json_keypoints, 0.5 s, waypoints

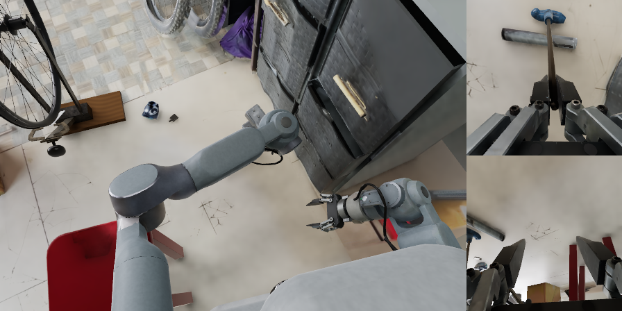R 256 -183 242, 16 52 -84, -96 29 -1, 59. L 502 -79 222, 24 7 -97, 43 -90 4, 8. Camera 114 81 1194, 37 -8 -93, -21 -98 0
{"right": {"points": [236.4, -245.3, 342.5, 293.9, -194.4, 242.1, 218.0, -171.4, 241.7]}, "left": {"points": [472.6, -87.7, 338.4, 508.0, -91.5, 222.9, 495.9, -66.3, 221.8]}}

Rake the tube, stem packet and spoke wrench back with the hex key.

{"right": {"points": [236.3, -245.2, 342.6, 294.0, -194.5, 242.2, 217.8, -171.4, 241.6]}, "left": {"points": [439.4, -99.0, 340.5, 470.5, -100.1, 224.2, 461.9, -82.0, 223.4]}}
